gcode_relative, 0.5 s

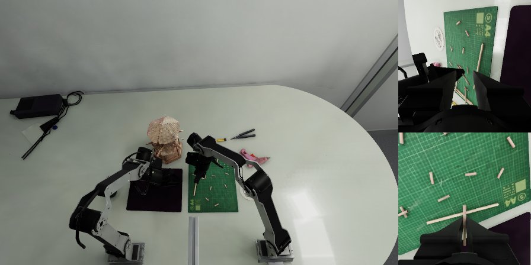R 303 -9 54, -14 18 -97, -92 34 19, 3. L 257 82 109, -1 -80 -61, 1 61 -80, 26. Camera -106 -19 1015, 56 0 -83, -2 -100 -2

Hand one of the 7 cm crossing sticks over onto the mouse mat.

T1 G91 G1 X-23.0 Y11.5 Z12.3 A5.9 B8.8 C-18.1 S0.0
T2 G91 G1 X0.0 Y0.0 Z0.0 A0.0 B0.0 C0.0 S26.0
